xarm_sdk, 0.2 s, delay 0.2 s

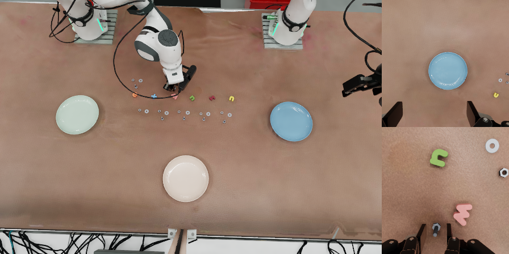R 329 -58 23, 1 1 -100, 88 -48 0, 32. L 550 529 419, -6 2 -100, 7 -100 -3, 89. Camera 870 25 1033, -31 0 -95, -2 100 1
right.set_servo_cartesian([328.8, -58.1, 23.2, 180.0, -0.8, 61.4])
right.set_gripper_position(311)
left.set_servo_cartesian([550.2, 528.5, 419.0, -178.3, 3.6, 3.9])
left.set_gripper_position(850)

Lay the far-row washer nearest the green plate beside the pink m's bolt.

right.set_servo_cartesian([358.1, -92.9, 62.1, 180.1, -0.4, 61.4])
right.set_gripper_position(308)
